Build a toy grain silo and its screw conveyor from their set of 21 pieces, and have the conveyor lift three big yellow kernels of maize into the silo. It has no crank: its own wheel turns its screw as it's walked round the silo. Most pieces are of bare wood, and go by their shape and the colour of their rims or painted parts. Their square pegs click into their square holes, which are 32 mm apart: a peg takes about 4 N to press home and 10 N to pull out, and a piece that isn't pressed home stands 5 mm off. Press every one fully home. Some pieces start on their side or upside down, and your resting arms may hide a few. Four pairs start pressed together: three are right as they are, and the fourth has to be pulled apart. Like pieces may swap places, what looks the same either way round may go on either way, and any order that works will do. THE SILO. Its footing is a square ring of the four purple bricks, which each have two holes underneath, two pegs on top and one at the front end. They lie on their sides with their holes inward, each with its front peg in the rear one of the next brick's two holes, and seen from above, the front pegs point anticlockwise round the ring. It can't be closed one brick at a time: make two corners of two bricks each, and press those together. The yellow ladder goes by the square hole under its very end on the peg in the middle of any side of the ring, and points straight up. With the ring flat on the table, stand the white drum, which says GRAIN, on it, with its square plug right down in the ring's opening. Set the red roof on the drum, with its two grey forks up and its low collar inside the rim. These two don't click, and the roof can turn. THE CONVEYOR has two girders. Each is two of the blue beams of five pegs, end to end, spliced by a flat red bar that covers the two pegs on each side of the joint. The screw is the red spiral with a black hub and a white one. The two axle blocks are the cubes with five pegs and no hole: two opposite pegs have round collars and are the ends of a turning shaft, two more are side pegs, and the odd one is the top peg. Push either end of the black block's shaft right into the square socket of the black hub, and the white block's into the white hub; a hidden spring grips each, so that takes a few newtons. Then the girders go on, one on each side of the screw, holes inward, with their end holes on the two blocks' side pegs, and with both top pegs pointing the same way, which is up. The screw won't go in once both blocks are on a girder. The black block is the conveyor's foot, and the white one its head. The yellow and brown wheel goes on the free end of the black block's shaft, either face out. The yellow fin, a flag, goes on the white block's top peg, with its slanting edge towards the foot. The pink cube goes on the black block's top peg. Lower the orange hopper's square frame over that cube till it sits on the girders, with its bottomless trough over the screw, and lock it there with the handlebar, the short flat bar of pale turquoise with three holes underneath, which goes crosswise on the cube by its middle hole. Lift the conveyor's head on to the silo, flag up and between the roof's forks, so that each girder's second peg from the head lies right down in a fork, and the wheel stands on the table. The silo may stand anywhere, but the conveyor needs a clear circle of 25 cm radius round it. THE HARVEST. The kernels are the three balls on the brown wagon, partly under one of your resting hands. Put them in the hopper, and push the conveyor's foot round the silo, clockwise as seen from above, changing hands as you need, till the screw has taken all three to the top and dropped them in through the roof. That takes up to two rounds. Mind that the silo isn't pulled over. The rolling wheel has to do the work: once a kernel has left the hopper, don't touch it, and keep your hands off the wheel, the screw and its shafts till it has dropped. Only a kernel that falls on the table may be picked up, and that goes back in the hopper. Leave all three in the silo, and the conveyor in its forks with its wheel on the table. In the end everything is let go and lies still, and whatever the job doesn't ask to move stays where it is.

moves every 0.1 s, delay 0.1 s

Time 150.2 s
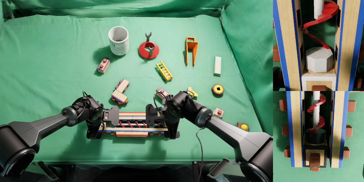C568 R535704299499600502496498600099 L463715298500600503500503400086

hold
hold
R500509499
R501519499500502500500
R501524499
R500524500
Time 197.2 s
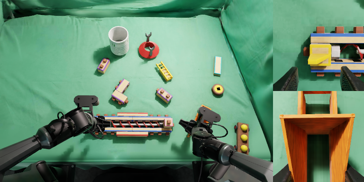C568 R566713296525586544588499452044 L461695296498596527600502502047

R506503497498500497490
R506503496498500497490
R506503496498500497490
R506502497499500497490
R504501498
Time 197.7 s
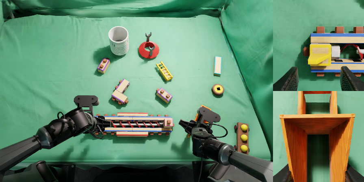C568 R566714296525586544588498453044 L461695296498596527600502502047

R504501498
R504501498
R503501498
R503501498
R502500499
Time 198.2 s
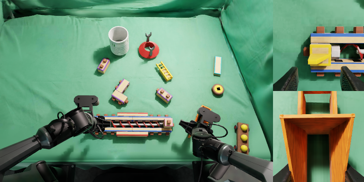C568 R567714296527586544588496454044 L461695296498596527600502502047

hold
hold
hold
hold
hold
R500500500500501500518
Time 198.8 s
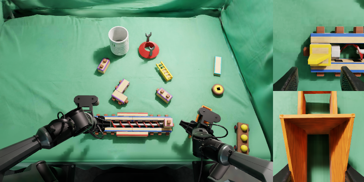C568 R567714296527586544588496453044 L461695296498596527600502502047

R500500500500501500518
R500500500500501500515
hold
R498500501
R498500501
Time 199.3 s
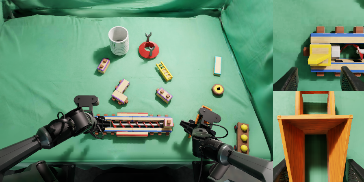C568 R568714295528586543588495452061 L461695296498596527600502502047

R498500501
R494488495
R490476489
R481459496502500505500
R474448504503500510500
